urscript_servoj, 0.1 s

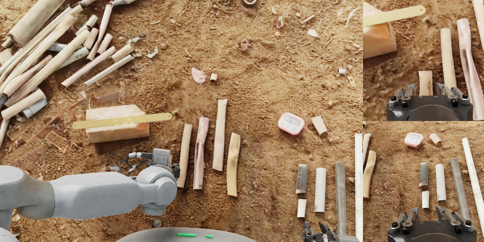R joints -49 18 -51 118 80 6 46, 258 -291 133, 52 0 -86, 0 -100 0, 34. L joints 22 -59 66 -81 -101 2 -50, 399 111 13, 40 0 -92, -1 -100 -1, 40. Camera 125 35 1239, 32 3 -95, 11 -99 0
servoj([-0.8580, 0.3060, -0.8816, 2.0613, 1.3937, 0.1039, 0.7980]) # right
rq_move(165) # right
servoj([0.3916, -1.0227, 1.1553, -1.4176, -1.7709, 0.0429, -0.8677]) # left
rq_move(150) # left

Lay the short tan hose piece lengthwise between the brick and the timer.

rq_move(166) # right
servoj([0.3713, -0.9604, 1.1480, -1.5646, -1.7839, 0.0435, -0.9511]) # left
rq_move(147) # left
